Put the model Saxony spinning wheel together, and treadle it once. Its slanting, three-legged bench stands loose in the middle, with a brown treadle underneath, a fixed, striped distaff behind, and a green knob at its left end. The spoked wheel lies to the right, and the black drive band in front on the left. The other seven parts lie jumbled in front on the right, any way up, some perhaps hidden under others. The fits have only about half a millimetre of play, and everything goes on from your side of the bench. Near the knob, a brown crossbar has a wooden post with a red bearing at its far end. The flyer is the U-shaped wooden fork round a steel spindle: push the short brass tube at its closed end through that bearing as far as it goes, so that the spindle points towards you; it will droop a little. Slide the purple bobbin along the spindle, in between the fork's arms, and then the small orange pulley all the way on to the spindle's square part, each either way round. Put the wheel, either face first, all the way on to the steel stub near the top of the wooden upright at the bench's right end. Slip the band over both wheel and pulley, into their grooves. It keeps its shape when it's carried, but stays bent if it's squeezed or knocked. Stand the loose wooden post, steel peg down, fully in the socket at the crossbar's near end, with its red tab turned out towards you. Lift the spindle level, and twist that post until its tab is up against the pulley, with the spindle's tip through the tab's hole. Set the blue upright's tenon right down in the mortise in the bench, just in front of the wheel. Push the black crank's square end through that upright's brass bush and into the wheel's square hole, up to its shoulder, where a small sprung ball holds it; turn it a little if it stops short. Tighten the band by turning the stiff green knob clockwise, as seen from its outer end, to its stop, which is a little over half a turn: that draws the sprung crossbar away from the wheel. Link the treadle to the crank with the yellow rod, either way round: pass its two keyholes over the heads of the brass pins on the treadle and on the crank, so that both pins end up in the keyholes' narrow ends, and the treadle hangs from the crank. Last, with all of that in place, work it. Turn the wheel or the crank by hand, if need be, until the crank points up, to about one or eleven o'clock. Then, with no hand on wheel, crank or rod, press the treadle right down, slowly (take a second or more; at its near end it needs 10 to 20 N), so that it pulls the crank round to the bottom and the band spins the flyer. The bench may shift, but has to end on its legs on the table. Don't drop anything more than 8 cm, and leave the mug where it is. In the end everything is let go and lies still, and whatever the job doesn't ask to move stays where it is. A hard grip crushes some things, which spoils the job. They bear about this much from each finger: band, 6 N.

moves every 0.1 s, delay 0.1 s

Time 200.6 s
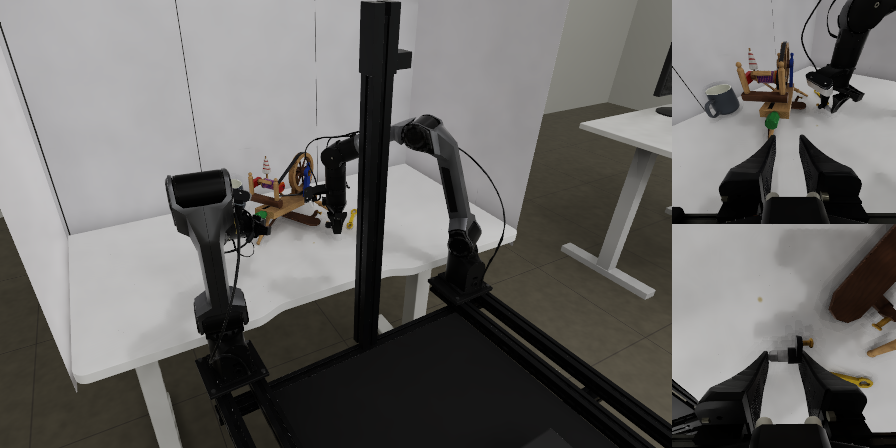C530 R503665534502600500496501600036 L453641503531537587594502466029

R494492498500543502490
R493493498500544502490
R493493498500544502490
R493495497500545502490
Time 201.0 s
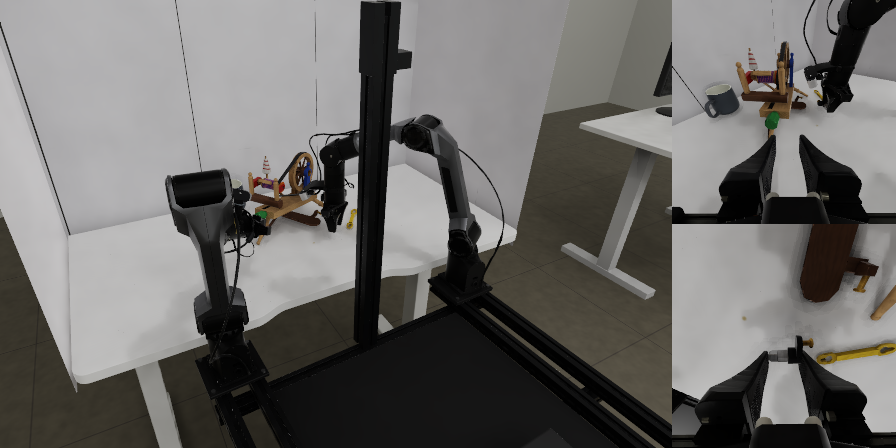C530 R501664535501600500542500591036 L453641503531537587594502466029

R493496497499545502490
R493497497499545501490
R493497498499544501490
R494498497499544501490
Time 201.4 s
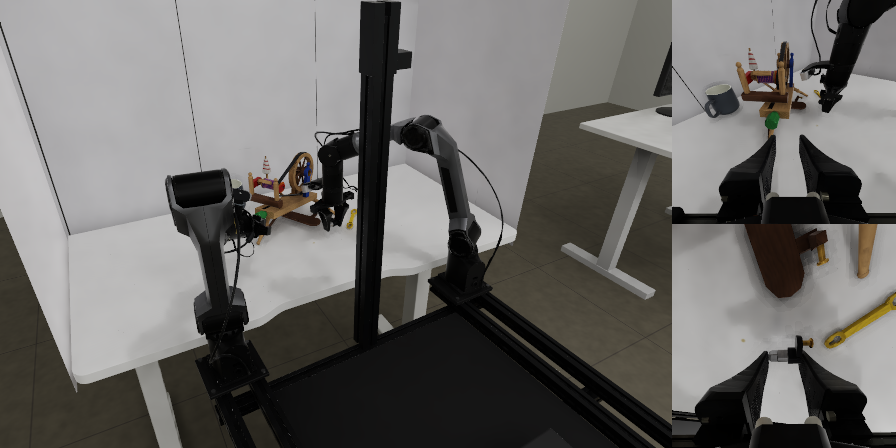C530 R500664534501600500580500560036 L453641503531537587594502466029

R494497497499544501490
R494497497499544501490
R494500497500541501490
R494503497500539501490
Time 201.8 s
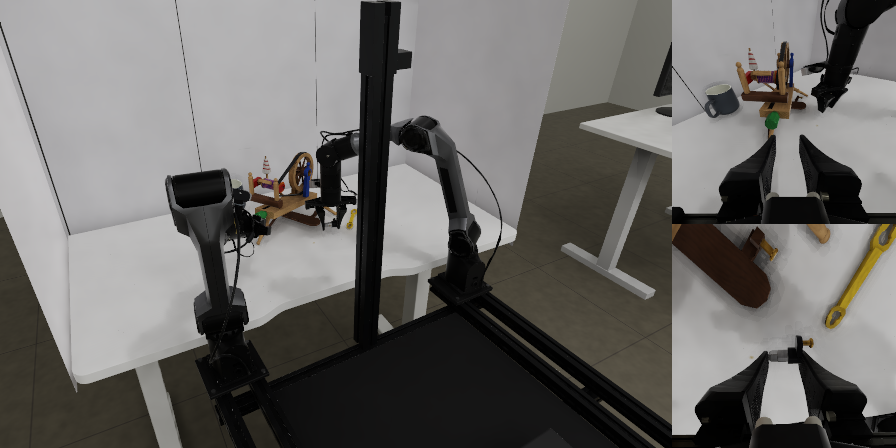C530 R499664534500600500599500516036 L453641503531537587594502466029

R494507497500532501490
R494510498500527501490
R495515499500517501490
R497520499500509501490
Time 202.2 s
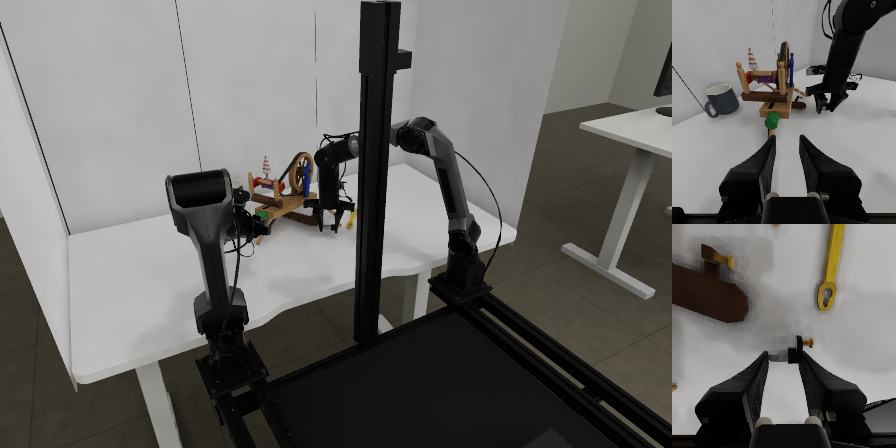C530 R498667533501600499598499480036 L453641503531537587594502466029

R499516499500504500490
R499509499
R499502499
hold
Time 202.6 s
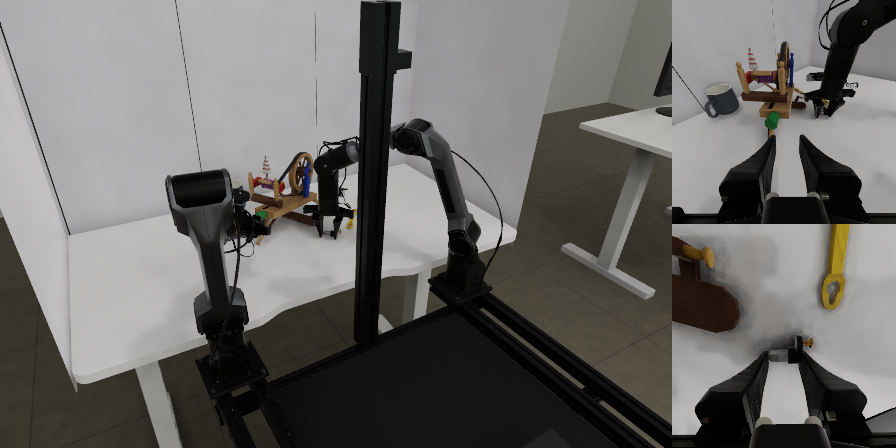C530 R497671533501600499597499476036 L453641503531537587594502466029

hold
R499500499501500501515
R499500499501500501515
R499500499501500500511
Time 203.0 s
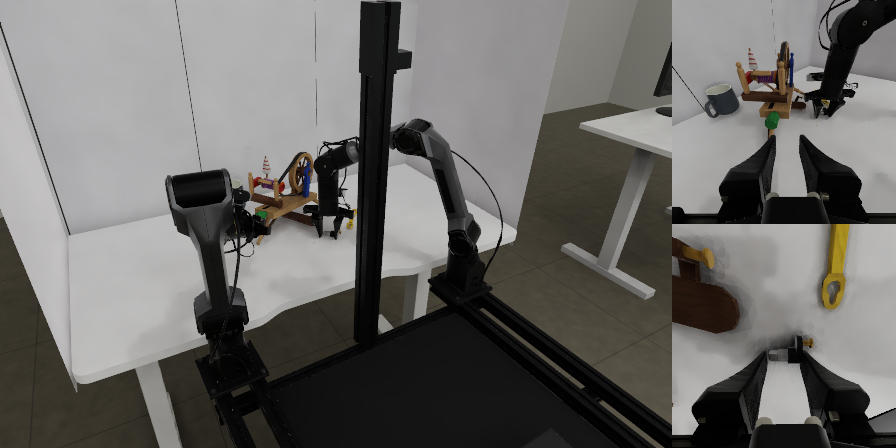C530 R497671533500600499597499475044 L453641503531537587594502466029

hold
hold
hold
R501499501
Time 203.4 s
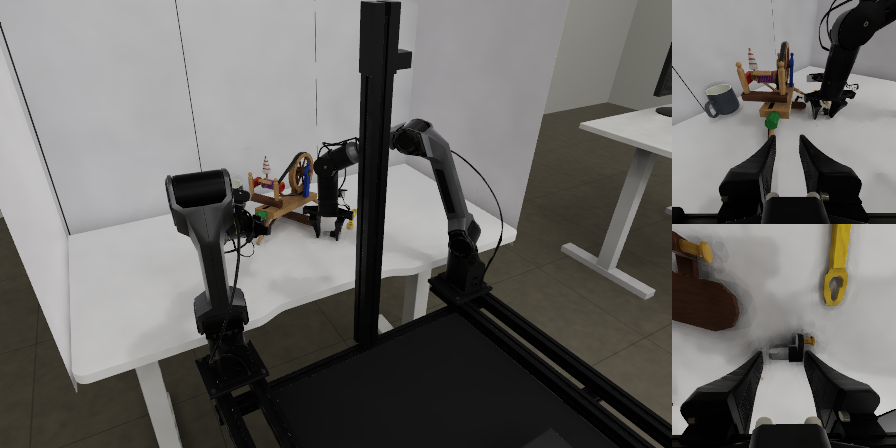C530 R497672533500600499597500475050 L453641503531537587594502466029

hold
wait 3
R500489500
R501480500500499501500
R501476503505494505500
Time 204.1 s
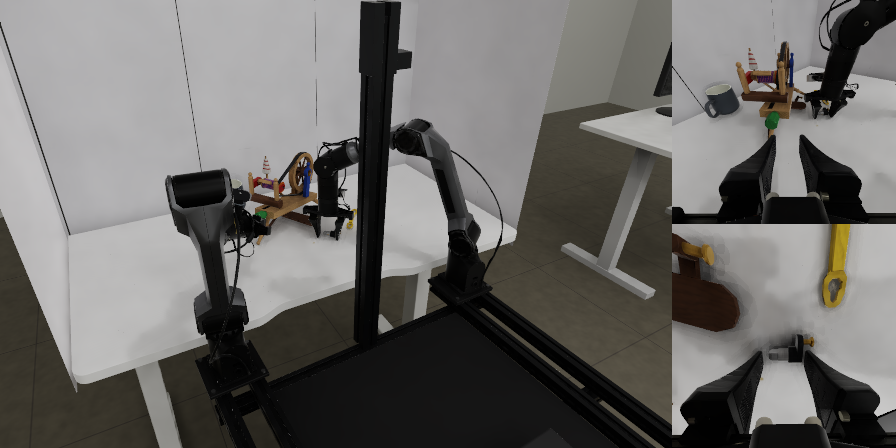C530 R497671533500600500597500475050 L453641503531537587594502466029

R501475506509490508500
R502481508515483512500
R503487508518478514500
R503492510522472515500
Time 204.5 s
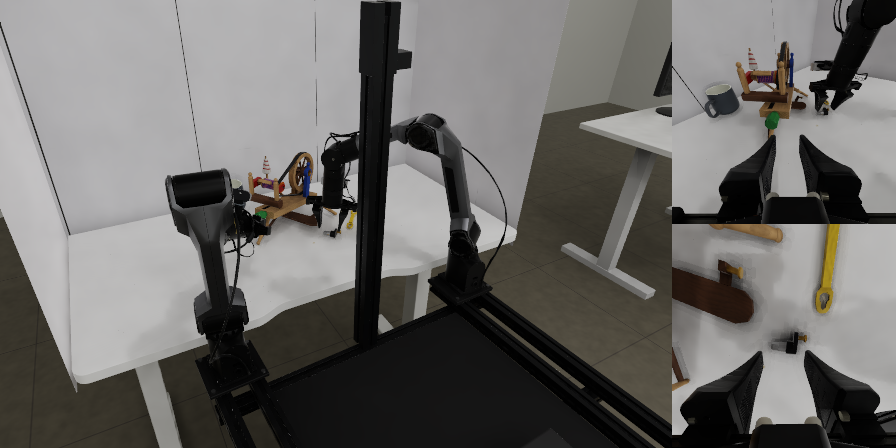C530 R499664534491599509598510486050 L453641503531537587594502466029

R503494511525468515500
R502496511527465514500
R500496509527463513500
R498496508527462510500
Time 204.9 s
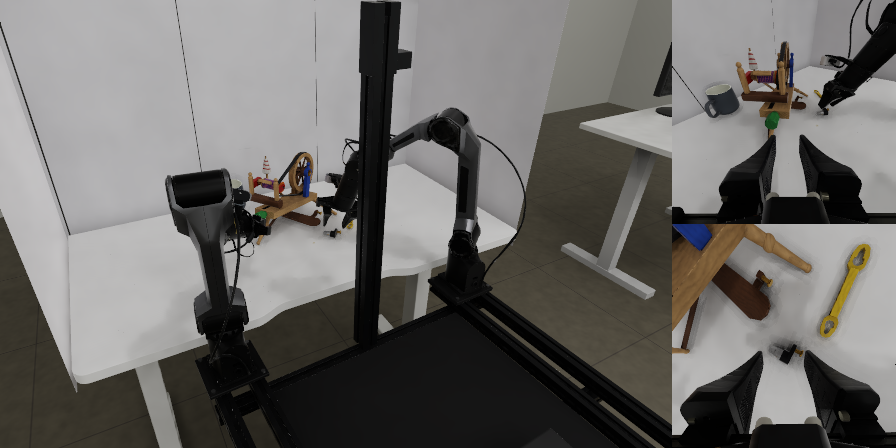C530 R501663537470592527594524524050 L453641503531537587594502466029

R498496507527462509500
R499496506527462508500
R500497503526463508500
R502496499524464509500
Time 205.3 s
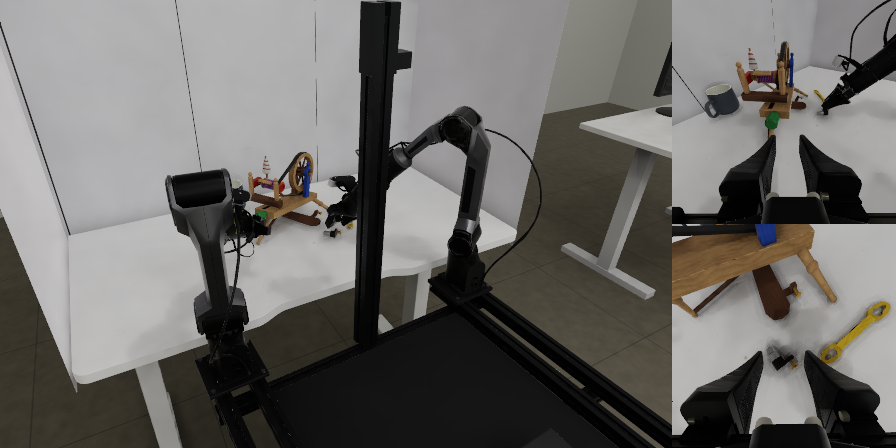C530 R502663538449579533573520566050 L453641503531537587594502466029

R503496496523465510500
R505494489522465512500
R507492483521465514500
R504493487514476511500
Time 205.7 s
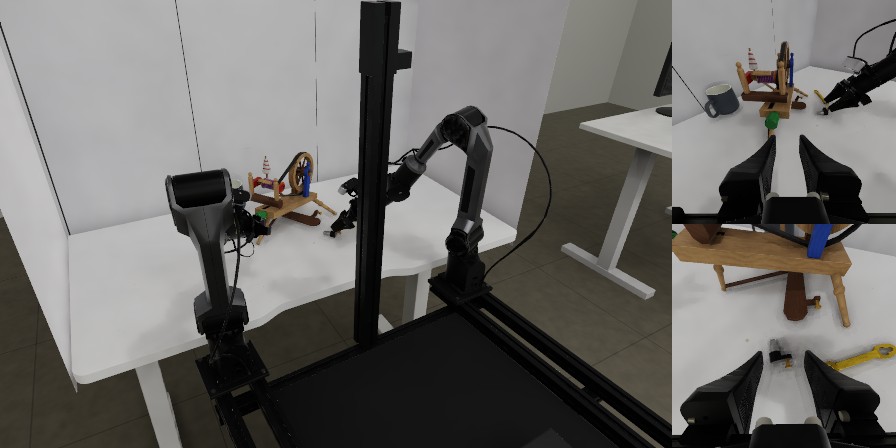C530 R504663536429566525540508591050 L453641503531537587594502466029

R501494492508487507500
R499498498503496503500
hold
R501502502
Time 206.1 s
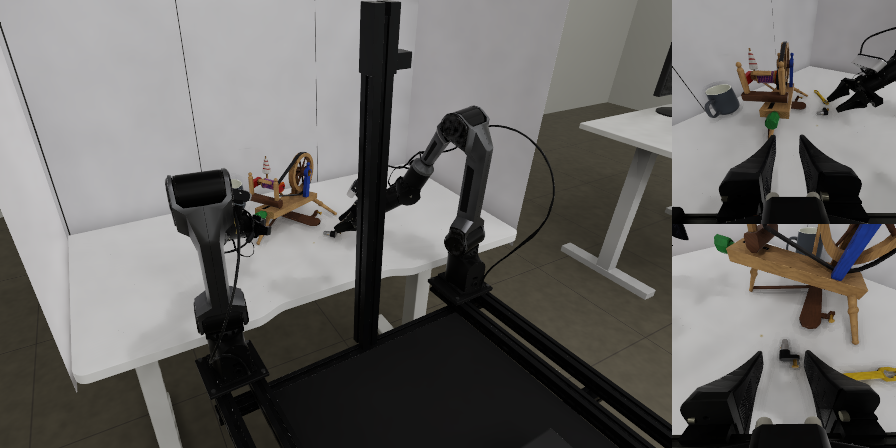C530 R504661533421558518524502597050 L453641503531537587594502466029

R501501502
R501501502
hold
hold
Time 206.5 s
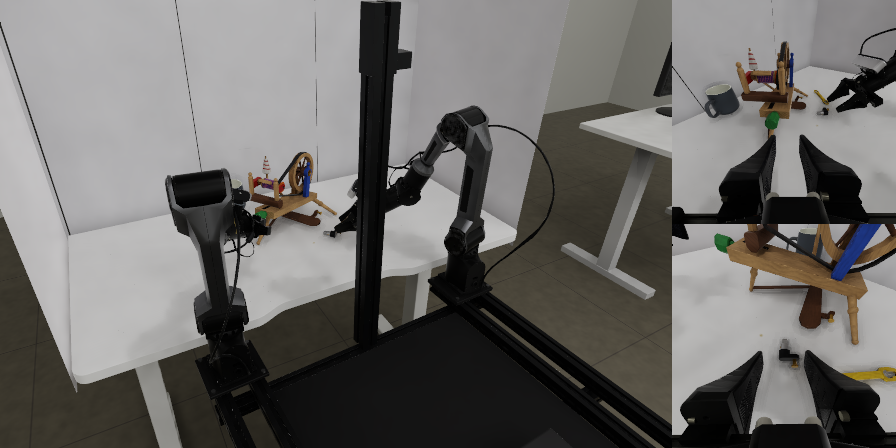C530 R504661533420558518524501597050 L453641503531537587594502466029

hold
hold
hold
R497506502
R494511504500501500500
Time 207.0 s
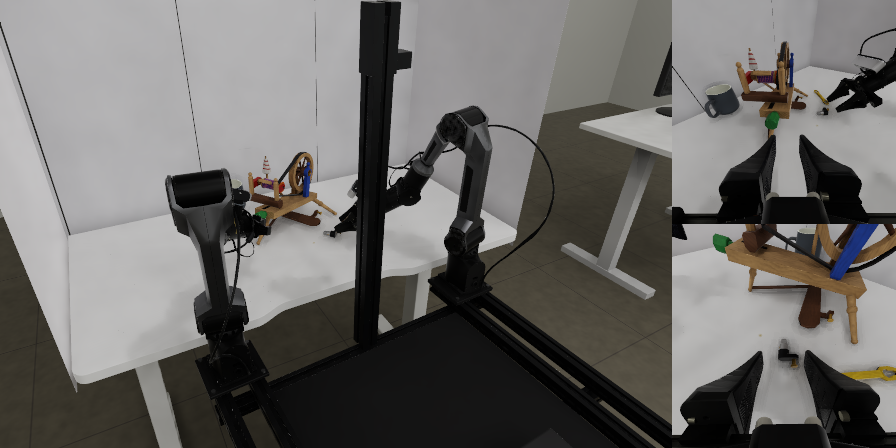C530 R504662534420558519524502597050 L453641503531537587594502466029

R493513505
R494508505
R493505503501501501500
R492503502
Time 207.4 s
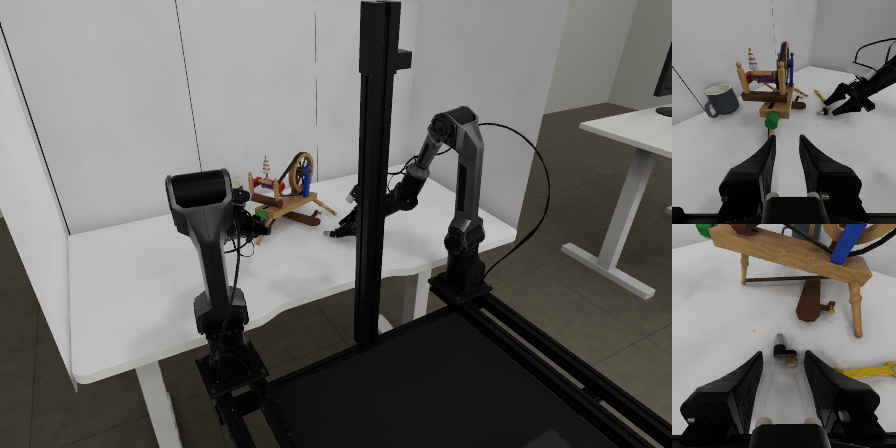C530 R504666535422559520526503596050 L453641503531537587594502466029

R492503503
R492504503
R491504503
R491502503
